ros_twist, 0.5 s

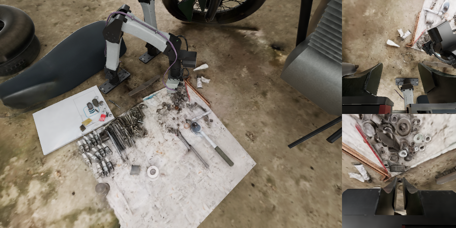R 308 63 60, 10 -1 -99, -83 -55 -8, 12. L 281 209 362, 61 4 -79, 0 -100 -5, 87. Camera 667 -390 772, -30 34 -89, 74 67 0

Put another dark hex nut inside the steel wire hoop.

right_twist: {linear: {x: -0.159, y: 0.126, z: -0.061}, angular: {x: -0.12, y: 0.12, z: 0.52}}
right_gripper: {position: 0.000}
left_twist: {linear: {x: 0.000, y: 0.000, z: 0.000}, angular: {x: 0.00, y: 0.00, z: 0.00}}
left_gripper: {position: 0.087}
